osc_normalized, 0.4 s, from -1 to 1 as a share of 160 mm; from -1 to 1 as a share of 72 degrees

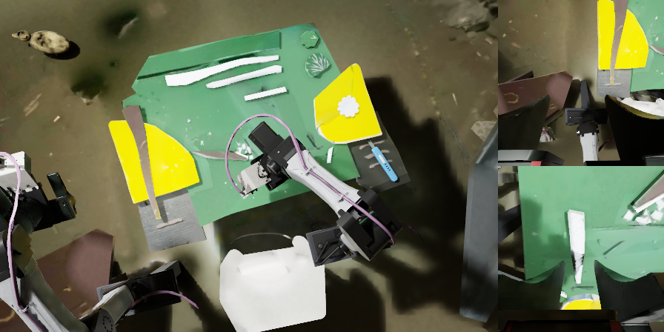R 251 -170 44, -8 17 -98, 94 33 -1, 45. L 272 358 318, 48 0 -88, 1 -100 0, 86. Camera 163 -63 1210, 9 -2 -100, -25 -97 -1

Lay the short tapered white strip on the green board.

[-0.020, 0.004, -0.031, 0.000, 0.000, 0.000, -0.04, 0.000, 0.000, 0.000, 0.000, 0.000, 0.000, -1.00]
